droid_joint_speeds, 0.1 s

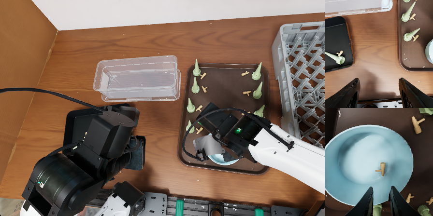R joints 54 90 57 -47 7 -58, 203 -28 87, 21 6 -98, 92 32 22, 18. L joints -29 45 64 -83 -12 -23, 150 205 249, 50 -3 -87, -6 -100 0, 43. Camera 40 24 754, 37 22 -91, 10 -98 -19

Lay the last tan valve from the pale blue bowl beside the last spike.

[-0.06, 0.24, -0.23, 0.60, -0.04, -0.01, 0.80, 0.00, 0.00, 0.00, 0.00, 0.00, 0.00, 0.53]
